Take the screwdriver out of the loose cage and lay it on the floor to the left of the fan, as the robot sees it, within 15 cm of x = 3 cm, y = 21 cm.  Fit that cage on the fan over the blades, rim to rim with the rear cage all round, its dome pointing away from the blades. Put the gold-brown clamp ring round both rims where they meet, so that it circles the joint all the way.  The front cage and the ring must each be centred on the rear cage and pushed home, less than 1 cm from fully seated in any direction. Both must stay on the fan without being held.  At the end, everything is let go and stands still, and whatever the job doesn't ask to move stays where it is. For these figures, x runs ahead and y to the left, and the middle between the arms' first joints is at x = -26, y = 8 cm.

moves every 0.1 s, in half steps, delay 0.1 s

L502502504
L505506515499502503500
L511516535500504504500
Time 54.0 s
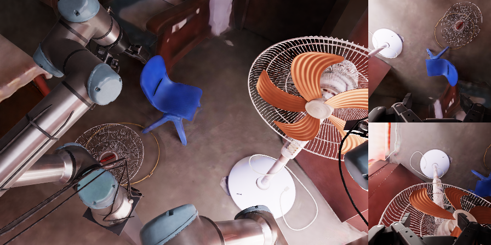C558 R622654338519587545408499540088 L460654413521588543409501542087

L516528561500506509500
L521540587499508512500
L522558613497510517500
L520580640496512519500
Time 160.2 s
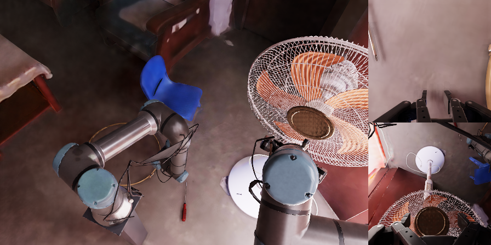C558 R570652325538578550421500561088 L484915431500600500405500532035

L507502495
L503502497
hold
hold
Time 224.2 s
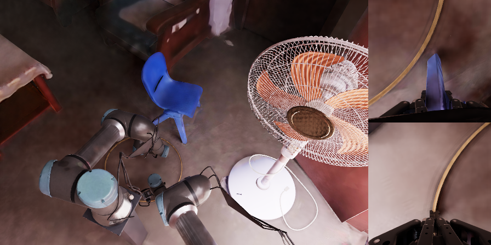C558 R461917375500600498456502590003 L442900503505580560446452569038

R496496495
R498496495
R498496495
R498496496
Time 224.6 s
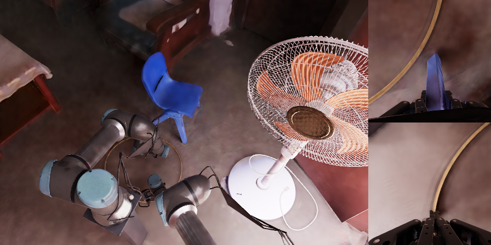C558 R461917374500600498456502590003 L442900503505580560446452569038

R497496497
R496496495
R496498495
R496498495
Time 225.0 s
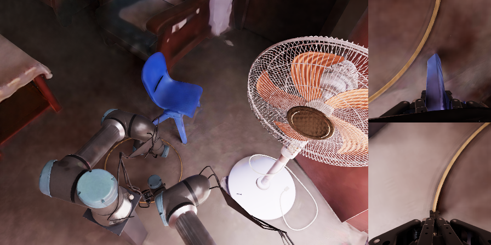C558 R461917374500600498456502590003 L442900503505580560446452569038

R496496495
R498496495
R497496493
R498496495
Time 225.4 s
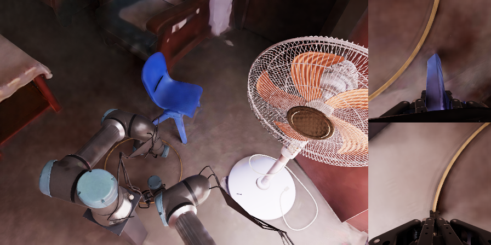C558 R461917373500600499456501590003 L442900503505580560446452569038

R496496495
R496496495
R496496495
R496496495
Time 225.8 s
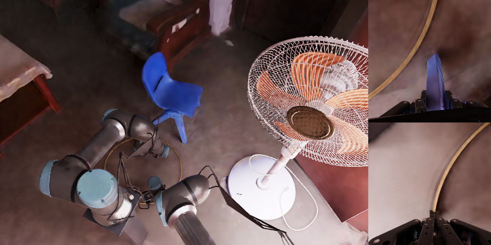C558 R461917372500600498456502590003 L442900503505580560446452569038

R496496495
R496496495
R496496495
R496496495
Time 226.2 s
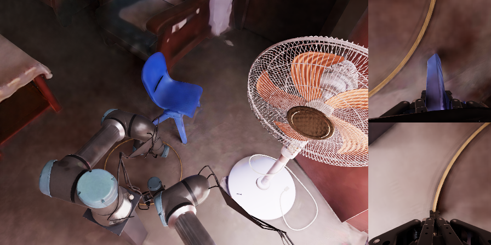C558 R461917371500600498456502590003 L442900503505580560446452569038

R496496495
R498496495
R498496495
R498496495
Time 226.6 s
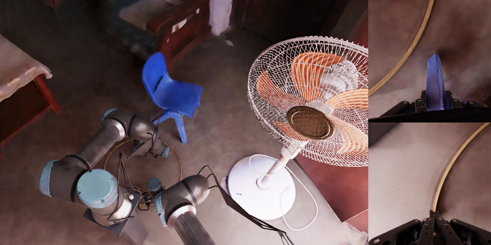C558 R461917370500600498456502590003 L442900503505580560446452569038

R496496495
R496498495
R496498495
R497496497
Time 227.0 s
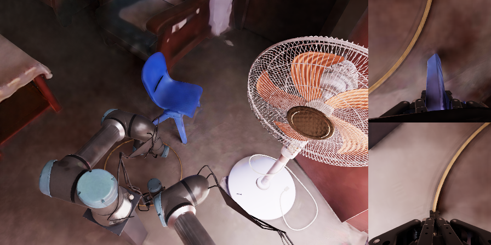C558 R461917369500600499456502590003 L442900503505580560446452569038

R497496497
R497496499
R496496502
R496496502
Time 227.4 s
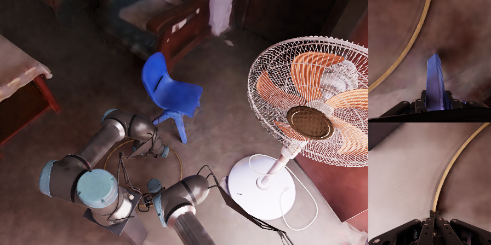C558 R461917368500600498456502590003 L442900503505580560446452569038

R496496502
R496498502
R497498503
R497498503
R497498503
R497498503
R497498503
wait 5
R502500499499500498528 L500502500
R502500499499500498528 L500504500
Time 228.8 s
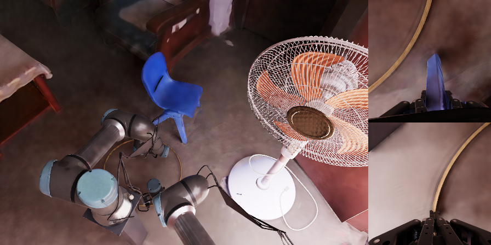C558 R461916369500600499456501590003 L442900503505580560446452569038

R502500499499500498528 L500506500
R502500499499500498528 L500506500502500499490
R502500499500500500521 L499508498
R500500500500500500506 L501508497
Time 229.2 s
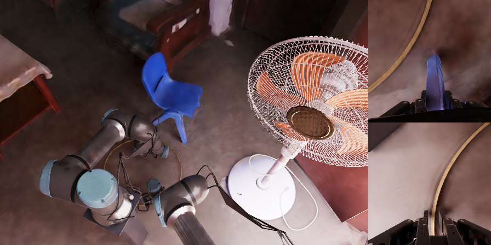C558 R461916369501600498456502590027 L442901503505580560446452569038

L501508497
L501508497504500498490
L499510498
L499510498
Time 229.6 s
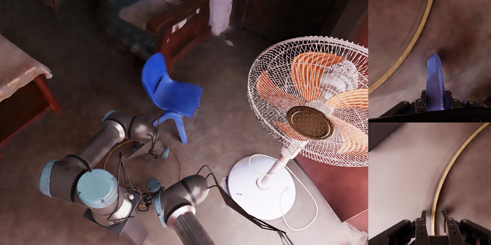C558 R461916369501600498456502590031 L442902503505579561445451568038

L499510498
L499508498
L499508498504500498490
L499508498
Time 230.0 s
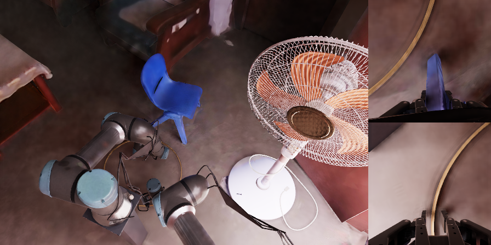C558 R461916369501600498456502590031 L442903503506579562445451568038

L499508498
L499508498
L499508498
L499508498502500499490
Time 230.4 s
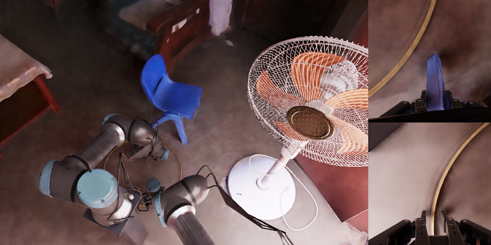C558 R461916369501600499456502590031 L442904503506578563445450567038

L499508498
L499508498504500498490
L499508498
L499506498
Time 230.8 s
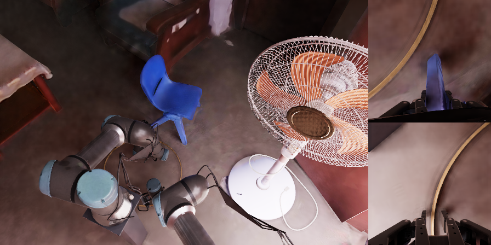C558 R461916369501600499456502590031 L442904502506577563445450567038

hold
hold
hold
hold
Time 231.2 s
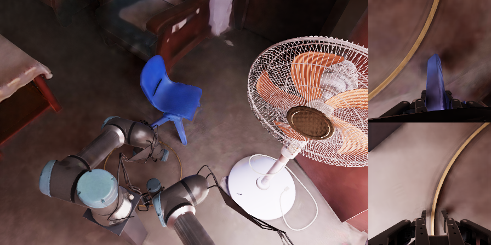C558 R461916369501600499456502590031 L442905502507577564445450566038

hold
hold
R500490500 L500500500500500500525
R499478503 L500500500500500500525
R499466503 L500500500500500500525
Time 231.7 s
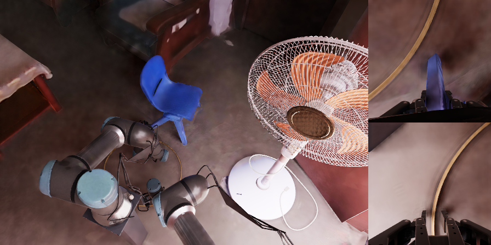C558 R461916368501600498456502590031 L442905502507576564445450566038

R497454508 L500500500500500500525
R498450505 L500502500498500501518
R499448503
R499448503
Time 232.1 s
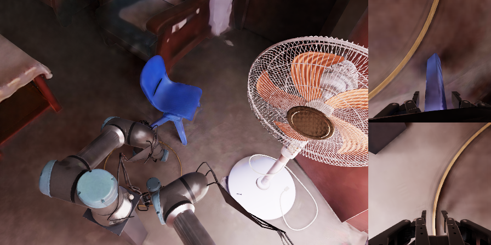C558 R461912368501600498456502590031 L442905502507576564445449566063

R507454497
R516460491
R523466488500498500500
R528470483
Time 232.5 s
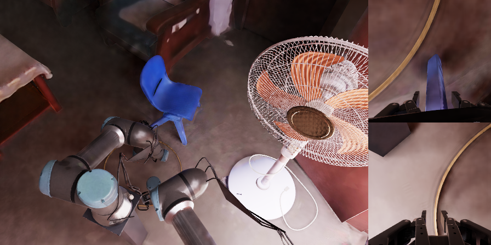C558 R462907367501600498456502590031 L442905502507577564445450566062

R531472482500496500500
R533474481
R531476482501496502500
R529474483
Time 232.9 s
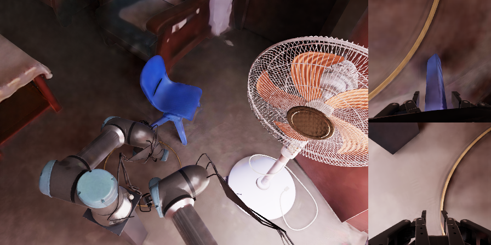C558 R466904364501600497455503589031 L442905502507577564445450566062

R529472483503496501500
R529468483502496499500
R529466483502496499500
R529466483500496500500
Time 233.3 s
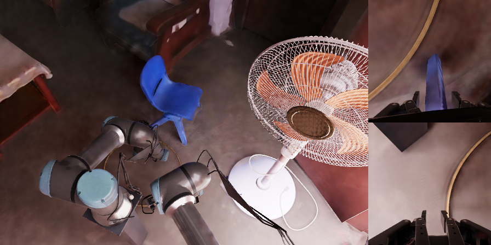C558 R470901361501600498453503588031 L442905502507577564445450567062

R529466483500496500500
R529466481
R524470485500496500500
R522470486 L500496496
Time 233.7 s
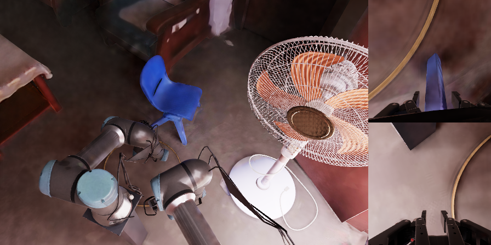C558 R474898359502600497452503588031 L442905502507577564445450566062

R520468487501496502500 L499492492
R522466486501496502500 L500488489
R524462485501496502500 L500484489
R523462483500494500500 L500484489
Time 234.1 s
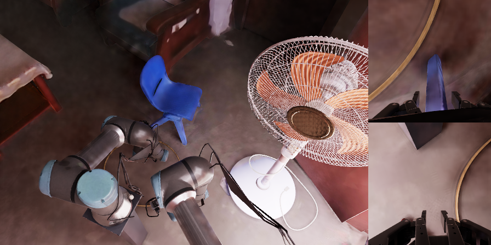C558 R477895356501600497450503587031 L442905501507577564445450567062

R523460483 L499484487
R523460483 L499482487
R523462483500496500500 L500482489
R524460485 L498482490
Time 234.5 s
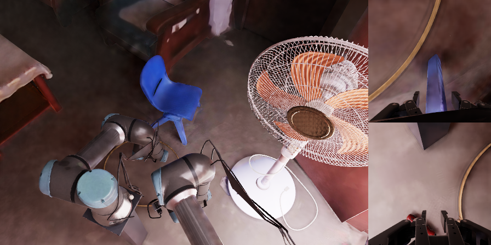C558 R480890354502600497449504586031 L441903500507577564445450567062

R522460486500496500500 L498482490
R522458486 L497482488
R520458485502494499500 L499484487
R520458485 L499484487
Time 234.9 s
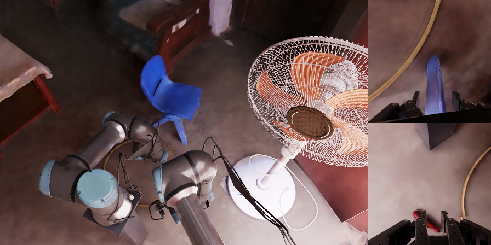C558 R483886351502600496447504585031 L441901498507577564445450567062

R521458484 L499484487
R521458484500496500500 L500482489
R522458486 L500482489
R520456487500494500500 L499482487
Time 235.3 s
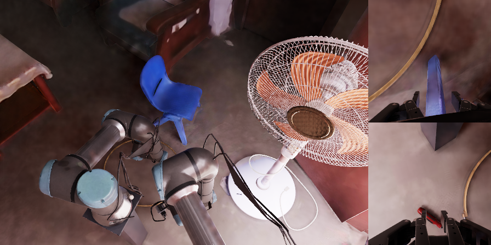C558 R486881349502600497446504584031 L441899497507577564445450567062

R518456486 L499482487
R518456486 L499482487500502500500
R518456486500494500500 L499482487
R518454486 L499482487
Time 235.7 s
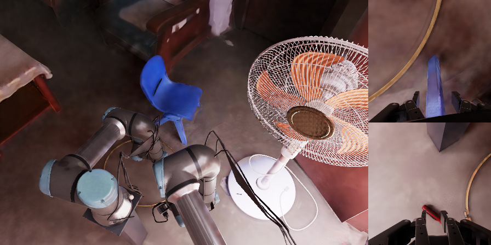C558 R489877346503600496444505583031 L441897495507577564445450567062

R518454487 L498482486
R518454487500496500500 L496482486501502502500
R518456487 L496482486
R518456486500494500500 L495482485499506503500
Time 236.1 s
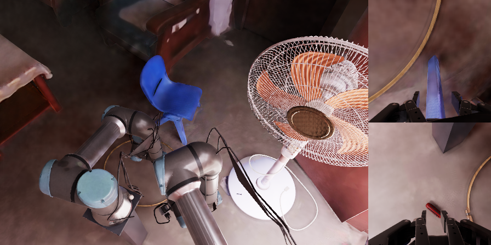C558 R491871344503600496442505582031 L441895493507577564446450567062

R516456486 L495482483499508503500
R516454486 L494482481497510503500
R516454486500494500500 L494480481497512503500
R517454488 L493480479498512505500
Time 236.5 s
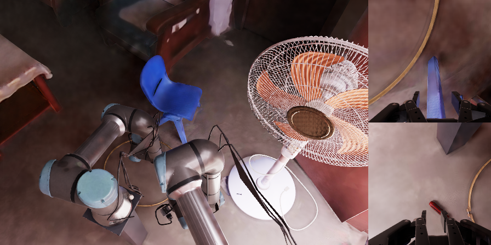C558 R493867342503600496441505580031 L440893491508577563448449569062

R517454488 L493480479498514505500
R517454488500494500500 L493480479498514505500
R517454488 L493480479498514505500
R516454486 L493480479496514506500
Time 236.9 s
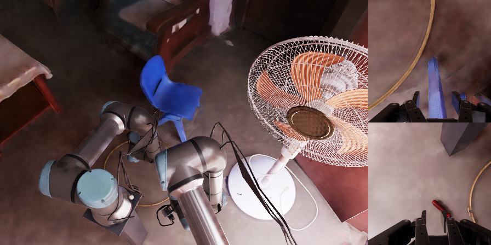C558 R495861340503600495439506579031 L439891489510578562453449572062

R514454487500494500500 L490480478496514506500
R514452487 L490480478496514506500
R515452489 L490480478496514506500
R515452489500494500500 L490480478496514506500
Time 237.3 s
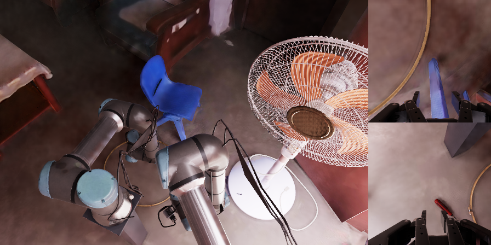C558 R497856338503600495437506578031 L438889486511579560459449576062

R515452489 L491480475496516506500
R515452489 L491480475498516505500
R514454487500494500500 L491480475498516505500
R514454487500494500509 L492480477498516505495
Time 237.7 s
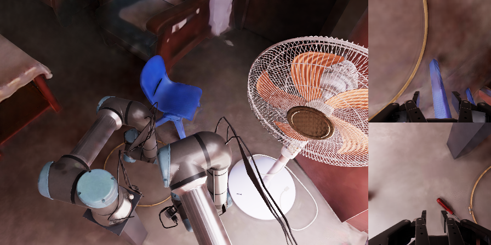C558 R499851336504600495436507576031 L437886483513580558465449579062

R513452490500494500509 L490480478496514506495
R513452490500494500508 L490480478496514506495
R513452490500494500509 L490480478496514506490
R513452490 L491480475496516506500
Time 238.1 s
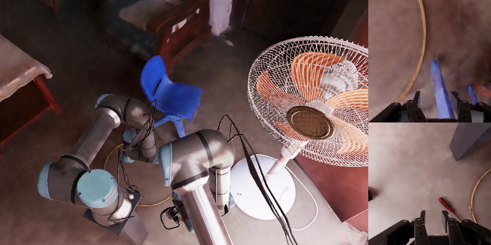C558 R501845334504600494434507575037 L436884480515582556472449581058

R513452490500494500500 L491480475496516506500
R513452490 L491480475496516506500
R513452490500494500500 L490480478496516506504
R513452490500494500509 L490480478498516505500
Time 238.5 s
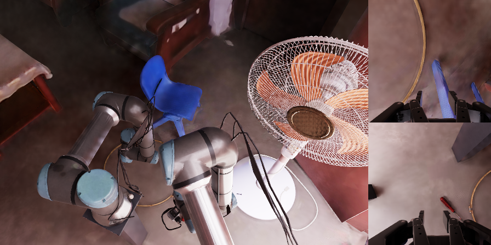C558 R503840332504600494432507573039 L435882477516583554478450584052

R511452491500494500509 L490480478497516503500
R511452491500494500509 L489480476495516504500
R511450491500494500509 L491478475496514506500
R512450493497494499500 L491480475496514506500
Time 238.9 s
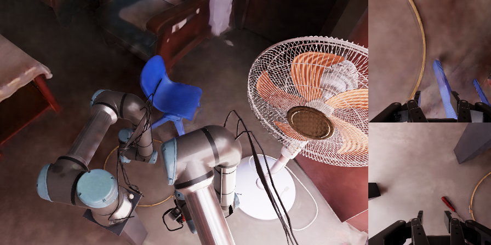C558 R504834331504600494430507571046 L434880474518584551485451586058

R512450493497494499500 L491480475496514506500
R512450493497494499500 L491480475496516506500
R510452493500494500500 L489480476496516506500
R510450493500494500508 L489480476496516506500
